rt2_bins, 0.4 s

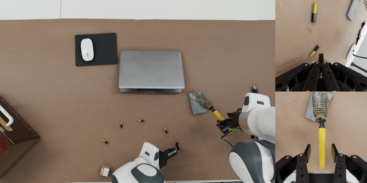R 422 -368 136, 1 0 -100, 54 -84 1, 50. L 288 -187 34, 21 -75 -63, 41 -52 75, 0. Camera 451 4 866, 12 -2 -99, -2 -100 2

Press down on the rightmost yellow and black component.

0 129 128 120 128 128 128 111 128 128 128 128 128 128 255
